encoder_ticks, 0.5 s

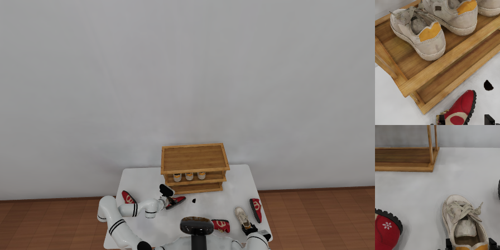R joints -44 98 -100 -75 -43 -37 63, 182 -385 45, 78 14 -62, 17 -99 0, 56. L joints -54 -61 155 124 -36 -52 -64, 354 135 190, 47 -26 -84, -60 -80 -9, 61. Camera -85 46 1366, 70 -4 -72, -6 -100 -1
1550,3161,905,1196,1561,1622,2765,56,1432,1352,3813,3464,1639,1453,1319,61

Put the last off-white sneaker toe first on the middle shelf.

1550,3160,905,1194,1560,1624,2766,15,1368,1462,4045,3250,1199,1867,1964,62
